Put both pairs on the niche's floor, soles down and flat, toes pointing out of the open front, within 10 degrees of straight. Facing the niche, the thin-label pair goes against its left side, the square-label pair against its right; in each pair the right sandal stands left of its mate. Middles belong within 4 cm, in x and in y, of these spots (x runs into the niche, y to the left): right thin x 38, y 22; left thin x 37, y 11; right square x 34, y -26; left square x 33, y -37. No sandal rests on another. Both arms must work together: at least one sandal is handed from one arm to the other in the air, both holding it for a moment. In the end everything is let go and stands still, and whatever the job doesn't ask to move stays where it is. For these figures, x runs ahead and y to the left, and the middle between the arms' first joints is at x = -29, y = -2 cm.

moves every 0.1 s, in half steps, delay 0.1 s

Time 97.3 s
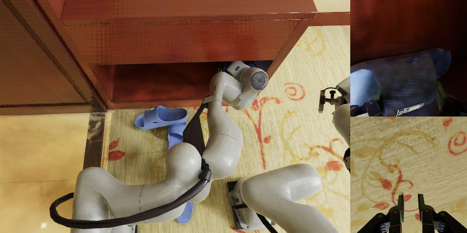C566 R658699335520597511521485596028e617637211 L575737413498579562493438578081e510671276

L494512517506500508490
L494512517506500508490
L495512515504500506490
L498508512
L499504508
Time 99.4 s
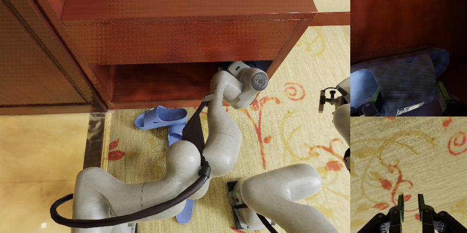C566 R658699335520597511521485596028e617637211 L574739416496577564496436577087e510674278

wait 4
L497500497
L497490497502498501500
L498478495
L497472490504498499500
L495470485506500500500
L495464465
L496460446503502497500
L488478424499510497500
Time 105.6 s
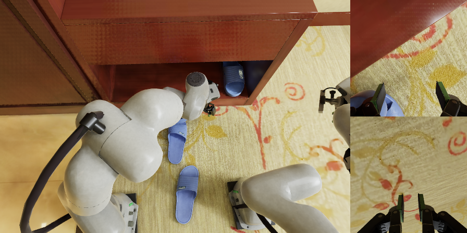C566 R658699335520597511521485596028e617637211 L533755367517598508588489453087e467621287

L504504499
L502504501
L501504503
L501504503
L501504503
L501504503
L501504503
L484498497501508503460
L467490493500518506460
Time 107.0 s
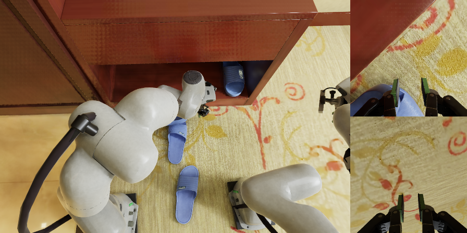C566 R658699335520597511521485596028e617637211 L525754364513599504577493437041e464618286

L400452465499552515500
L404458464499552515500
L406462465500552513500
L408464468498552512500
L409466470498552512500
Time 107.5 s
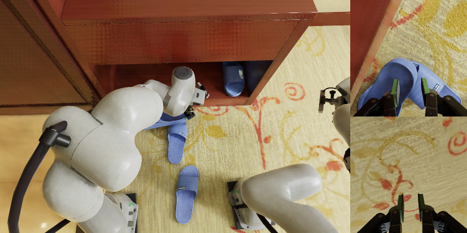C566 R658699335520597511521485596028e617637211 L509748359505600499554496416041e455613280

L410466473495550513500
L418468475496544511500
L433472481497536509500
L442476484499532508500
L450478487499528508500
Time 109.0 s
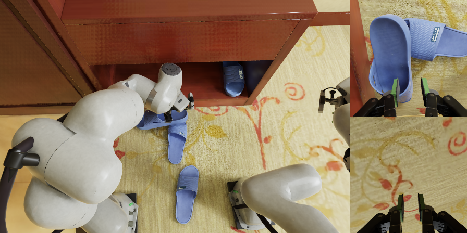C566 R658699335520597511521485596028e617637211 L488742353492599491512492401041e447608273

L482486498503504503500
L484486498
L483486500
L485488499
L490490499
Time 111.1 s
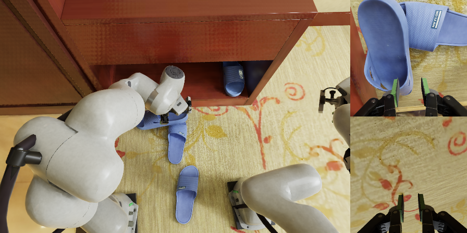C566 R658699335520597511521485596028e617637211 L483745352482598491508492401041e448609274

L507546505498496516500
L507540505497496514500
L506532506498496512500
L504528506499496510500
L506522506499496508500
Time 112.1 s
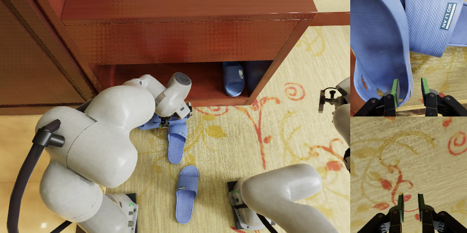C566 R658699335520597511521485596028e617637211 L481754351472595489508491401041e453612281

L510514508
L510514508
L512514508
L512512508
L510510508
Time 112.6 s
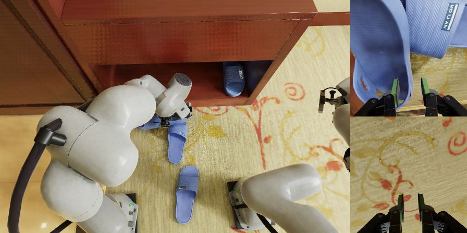C566 R658699335520597511521485596028e617637211 L481755351472595489509491401041e454613282

L507506505
hold
hold
L496496499
L496496499
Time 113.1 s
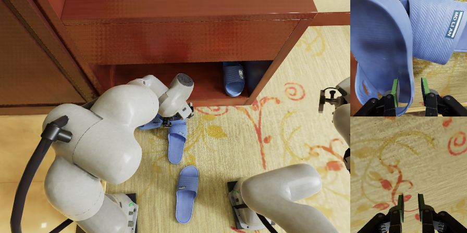C566 R658699335520597511521485596028e617637211 L483756352471595489510492401041e455614283

L496496499
L496496499
L496496499
L496496499
L496496499
L496496499
L497496497
L499496497
L499496497
R500500500500500500540 L499496497500500500460
R500500500500500500540 L499496497500500500460
R500500500500500500540 L499496497500500500460
R500500500500500500540 L499498497500500500474
R500500500500500500534 L499498497500500500489
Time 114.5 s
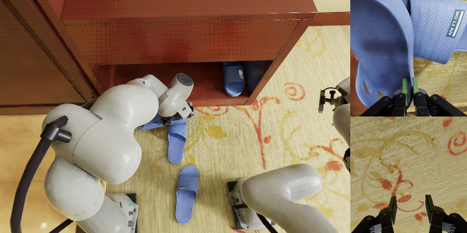C566 R658699335520597511521485596059e617637211 L482756352471595489510492401009e455614283

R500500500500500500523 L498498495500500500493
R500500500500500500511 L499498497500500500493
L499498497500500500493
hold
hold
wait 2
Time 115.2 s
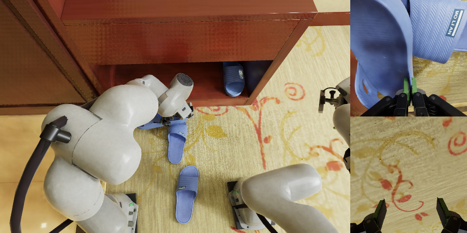C566 R658699335520597511521485596087e617637211 L482756352471595489510492401006e455614283

hold
hold
R478482490491496497500 L502480501
R456466480483494494500 L503460499502498501493
R434452471479488493500 L511446493503490503493
R425448467480482491500 L520438484504484506493
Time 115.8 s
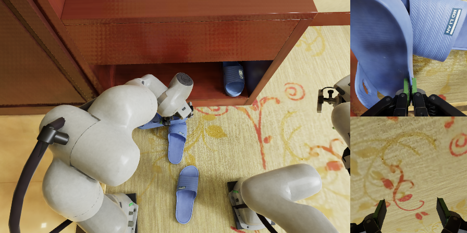C566 R655696334521597508520488597087e616636211 L482753352471595490510492401006e454613282

R423448467482478492500 L531440479506480506493
R446466473487482493500 L529458483504484506493
R443468474493478495500 L539470480504482506493
R436466471495474496500 L545480475504476508493
R423460467497468497500 L555482470503472510493
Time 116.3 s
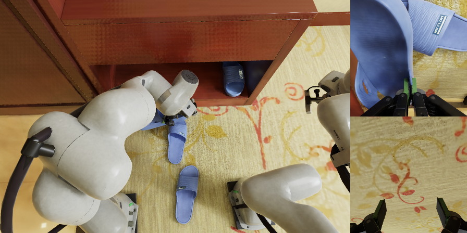C566 R643688330527596500510497599087e613634211 L486745349470595490521497402006e452610276

R436464471501474498500 L550486477502478507493
R432464470503472499500 L558486480502476507493
R426466468503468499500 L560486479502472507493
R414462466503464497500 L566486476501468509493
R431470472505470498500 L560492481498474506493
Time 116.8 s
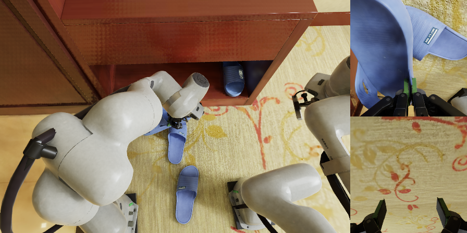C566 R630682327531595502494500600087e612638208 L492741344466593490535503406006e453610275

R430470469506470496500 L567494479498474506493
R427472466506468496500 L571498478496470505493
R418470463506466496500 L577500474496466505493
R435476469508472496500 L571506480494474504493
R435478469508472496500 L572508481496474505493
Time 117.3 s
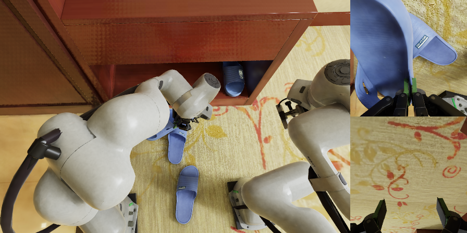C566 R616676323535593508478500597087e615644205 L499737340464593489549509413006e455610274

R430480465508470494500 L575508480495470507493
R418480461509468493500 L581506475495466507493
R438482466508474494500 L572508481494472504493
R439488464511476493500 L575508480494472504493
R435494462513476494500 L577508478494470506493
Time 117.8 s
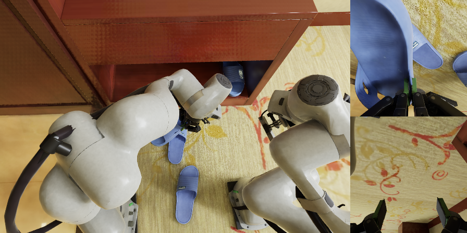C566 R602673319539591516463499593087e618649204 L507735336462592486561513422006e459612275

R422496458515474493500 L583506474495468507493
R440496464515480495500 L573508479494474506493
R441504462517486493500 L574510477494476504493
R438512459521490495500 L572510476494474506493
R427518455523492495500e557550512 L574508475494472506493
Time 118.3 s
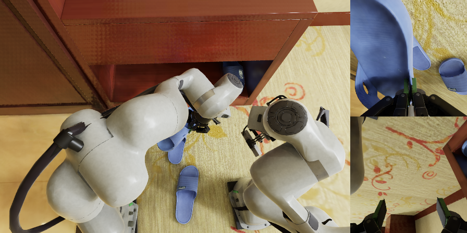C566 R588672314542587527452496588087e621653203 L515733333461591483572518433006e462614276

R445514464522494497500e560542517 L566510481494478504493
R446522466525498500500 L564512480494480504493
R444530468527500503500 L562512479492480504493
R434536464530502504500 L563512478492478504493
R450526474527502503500e545526518 L557512482492482504493
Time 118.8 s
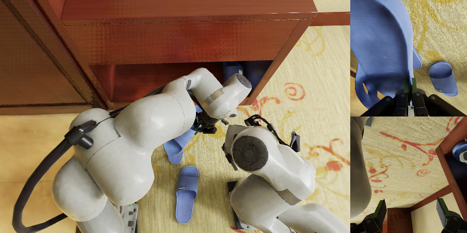C566 R575677308546580537450489586087e626656204 L522732331461590481578522442006e466615277

R450532478530504506500e542522519 L548514485491486501493
R445538481530508511500 L541516487489492500493
R433548479533508514500 L534518488489494500493
R450536485526506511500 L532518488489494500493
R449538488525510513500e512488515 L532518488489494500493
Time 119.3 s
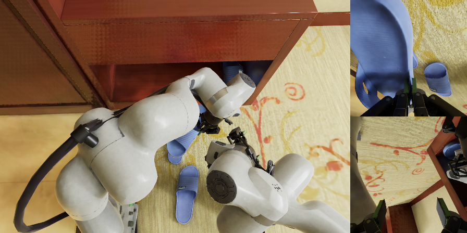C566 R564685304547573549454473585087e628657205 L524732330460590480581523445006e467616278

R441542492526512517500e502478511 L532518488489494500493
R434548490525514519500 L530516493492496499493
R427554491527514520500 L523514500
R425556495528516523500 L514508503
R432550500526516524500 L506500502
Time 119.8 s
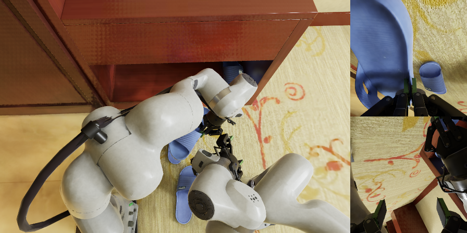C566 R553695303545569557464456582087e625656204 L528734329461589475582521446006e470619280

R433546504522518527500 L499494502
R429546509522520529500 L496492499
R435538509520518528500 L494494498
R430536512519522530500 L494496498
R422536511518522534500 L494496498
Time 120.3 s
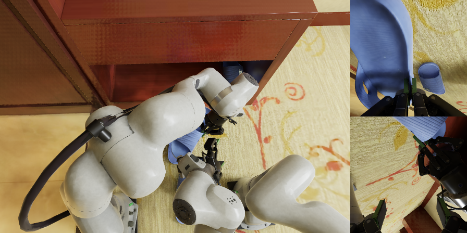C566 R541706305542567562480440578087e615652200 L529734329461588474582521446006e471620281

R428526506515520531500 L494496498
R422526511512522532500 L494496498
R417526513511526536500 L494496498
R428518511508522530500 L494496498
R424516516506524532500 L494496498
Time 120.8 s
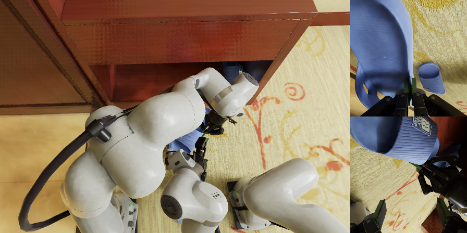C566 R530714308538568563503432573087e601650197 L529734329461589475582521446006e471620281

R424512516504526531500 L493498495
R430508513503522529500 L493500495
R436502514502522526500 L495502496
R441498511500520523500
R446494509499520521500
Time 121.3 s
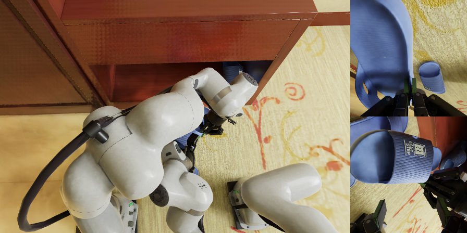C566 R519718313536573559523432570087e585647197 L528733329461588474582521447006e470619280

R451492506500516519500 L503502503
R461490501501512515500 L503502503
R466488501500510513500 L503502503
R468486500500508513500 L503502503
R468484501500510513500 L503502503
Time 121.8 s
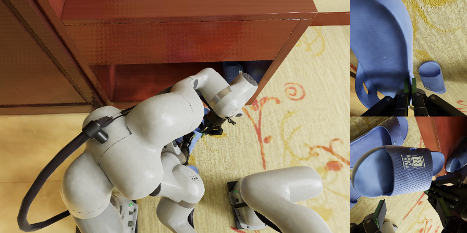C566 R514719315535576554534435568087e576645198 L528734328461588474582521447006e470619280

R467484503500510513500 L503502503
R467484503500510513500
R471486503500508511500
R475486498502506507500
R480486495502504507500
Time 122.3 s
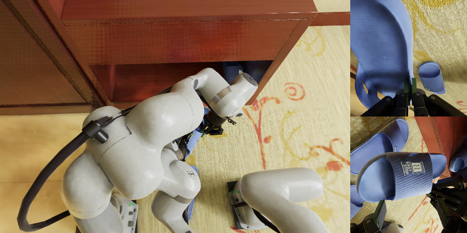C566 R512719317535578551541438567087e573644200 L528734329461589475582521447006e470619280

R481484493502502505500
R484484492
R486482493
R487484493
R495486496
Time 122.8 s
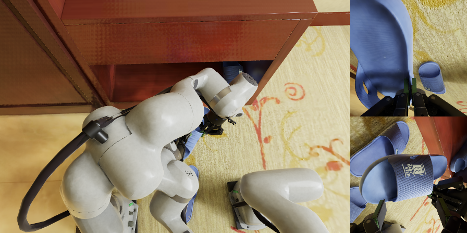C566 R510719316534579552542438566087e572643200 L528734329461589475582521447006e470619280

R501488498
R504492499
R507494498
R505496498
R504496499
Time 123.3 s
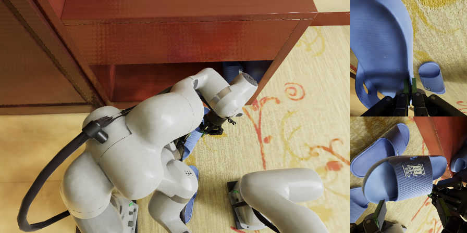C566 R509718316534579551544439566087e572643200 L528734329461589475582521447006e470619280

R504498501
R504498501
R505498504
R505498504
R505498504
R505498504
R505498504
R505498504
R503498503
R501498503
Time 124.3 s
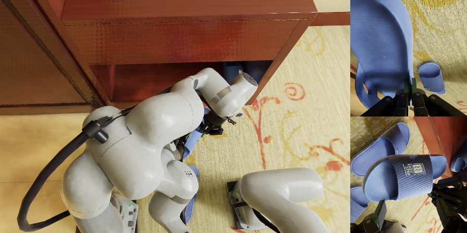C566 R509718316534579551543439566087e572643200 L528734329461589475582520446006e470619280

hold
hold
hold
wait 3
R511520512
R521538524501500503500
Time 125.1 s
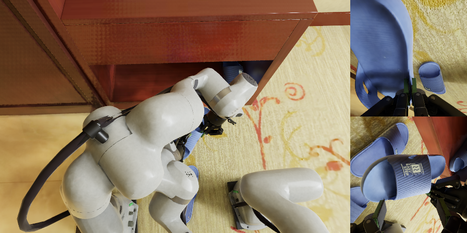C566 R509717316534579552543438566087e572644200 L528734329461589475582520446006e470619280

R524550534
R522558535
R513552530
R506546525496502505500
R502536524494502504500
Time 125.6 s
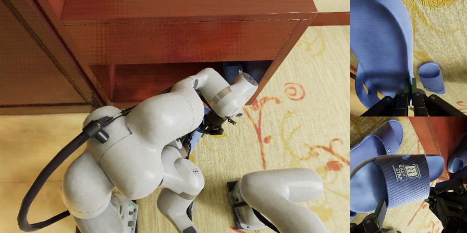C566 R515723322535576555542435563087e571644199 L528734329461589475582520446006e470619280

R501532522492500506500
R498528516492500506500 L497498497
R499532515492498506500 L496498492
R499534515492500504500 L495498490
R501538515492500504500 L493496489
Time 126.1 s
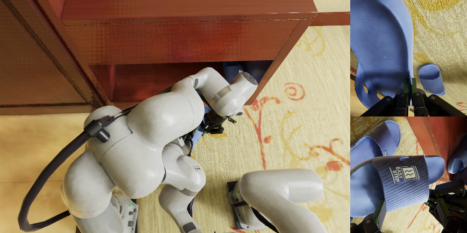C566 R516724324534576555543435563087e569645200 L529734330462589475582520446006e471619281

R503542516491500501500 L493496489
R505546517491500501500 L493496489
R505544515491500501500 L493494489
R506538513491502501500 L493494489
R509534512491502501500 L493494489
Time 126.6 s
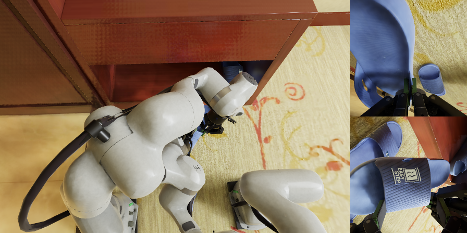C566 R516727325534576555543435563087e568644200 L529734330462589475582520446006e471619281

R509530512493502502500 L493494489
R509528512493502502500 L493494491
R509528512493502502500 L493494491
R508528513493502502500 L492496493
R508526513493502502500 L494496494
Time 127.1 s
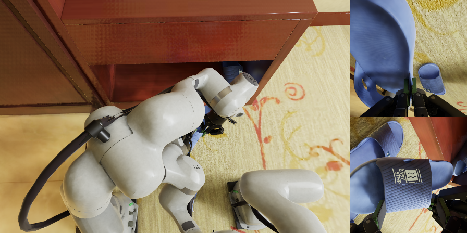C566 R516727325533577555543436563087e568644201 L529734329462589475582520446006e471619281

R510526514493502502500 L493496495
R510526514493502502500 L493496495
R510526514493502502500 L493496495
R510524514493502502500 L495496496
R512524515494502500500 L495496496
R512524515494502500500 L495496496
R512524515494502500500 L494496498
R512524515494502500500 L494496498
R512524515494502500500 L494496498
R512524513494502500500 L494496498
R512524513494502500500 L494496498
R512524513494502500500 L494496498
R504508501497500501500 L494496498
R493490489500500500500 L494496498
R489488483505502498500 L496496499
R487488483508506496500
R489490483511510493500 L504498506
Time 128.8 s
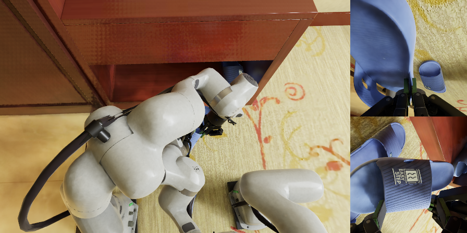C566 R514727323532577555543436564087e569644200 L528734328460588474582521446006e471619281

R488494487511512493500 L507500509
R483498488512512491500 L507504511
R479500488513514492500 L509506512
R477502492513514492500 L509510512
R480502495511512493500 L507510511
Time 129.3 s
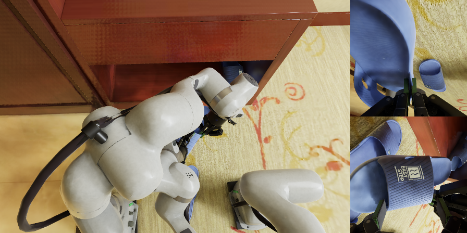C566 R513726320538572558543431558087e568648198 L528733328460588474582521446006e470619280

R483500500506508496500 L504508508
R487500502503506497500 L502506507
R489500500 L500504506
R489502500 L501502504
R488504498 L501502503
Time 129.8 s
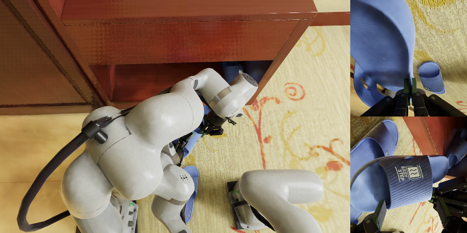C566 R513725320542569559543428554087e566651197 L528733328461589475582521447006e470619280

R487504500
R492504499
R496502501
hold
hold
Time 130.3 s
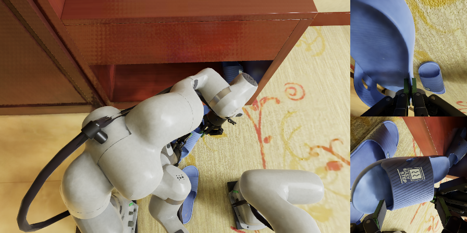C566 R511726320543569559544427553087e564651198 L528733328461589475582521447006e470619280

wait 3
R507510505
R515520512502498501500
R519526517
R519530524
R517526523
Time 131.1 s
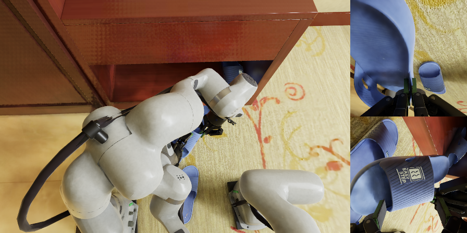C566 R513727321544568559543426553087e563651198 L528734328461589475582520446006e470619280

R512522521 L503498503
R507516517
R504512512
R504508512
R505506510
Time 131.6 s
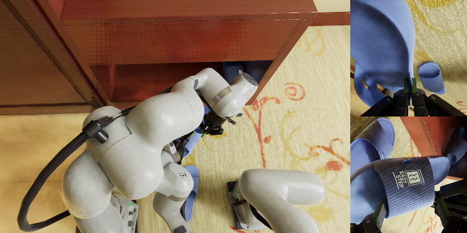C566 R515729324545566560542425551087e562652198 L528734329462589475582520446006e470619280

R506508513496498505500
R507510515496498505500
R509514518496496505500
R509516518496496505500
R508520513497496503500
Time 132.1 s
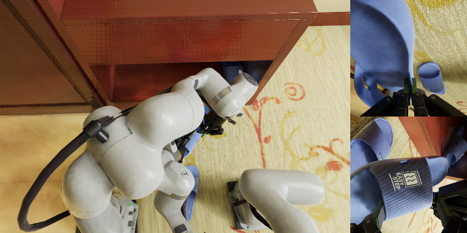C566 R516729325545566560543425551087e561652198 L529734329462589475582520446006e470619280

R508522513495496502500 L496500499
R505522510495496502500 L495500496
R504518508494496504500 L497500497
R502516505494498504500 L496500499
R501514504494498504500 L496500499
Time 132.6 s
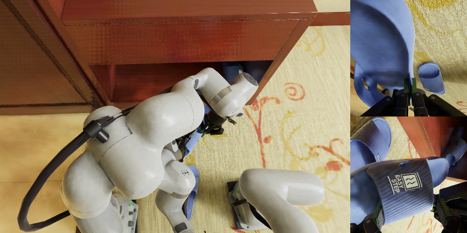C566 R517730327545566561542425550087e560652198 L529734329462589475582520446006e470619280

R501514504494498504500 L496500499
R501514504494498504500 L496500499
R501514504494496504500
R501510503495496502500
R501508498
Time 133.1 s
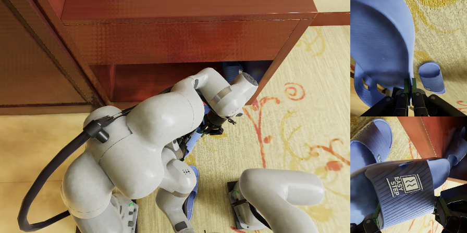C566 R517731328543567560543426551087e560652198 L528734329461589475582520446006e470619280

R499504496
R499504496
R498502495
R499502496
R499500497
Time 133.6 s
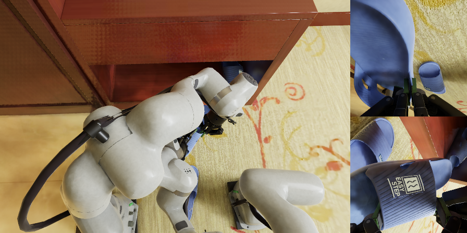C566 R517732328543568560543427553087e560652199 L528734329461589475582520446006e470619280

hold
hold
R499498497500500500460
R499498497500500500460
R501498498500500500460
